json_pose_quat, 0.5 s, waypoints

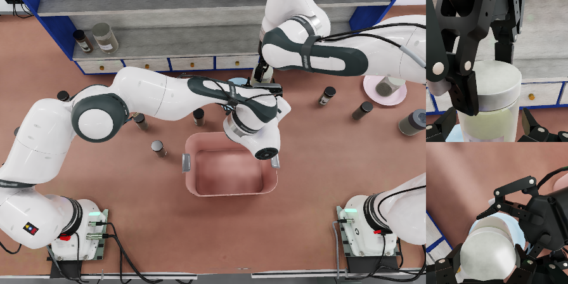R 477 -155 235, 1 0 -100, -87 50 -1, 71. L 479 -154 183, 94 -7 -32, -8 -100 0, 86. Camera -88 27 1045, 35 0 -94, -1 -100 -1
{"right": {"position": [0.477, -0.155, 0.235], "rotation": [0.003, -0.500, 0.866, -0.005], "gripper": 0.071}, "left": {"position": [0.479, -0.154, 0.183], "rotation": [0.023, 0.813, -0.031, 0.581], "gripper": 0.086}}

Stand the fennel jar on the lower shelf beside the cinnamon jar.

{"right": {"gripper": 0.031}, "left": {"position": [0.478, -0.153, 0.183], "rotation": [0.023, 0.814, -0.030, 0.580], "gripper": 0.030}}
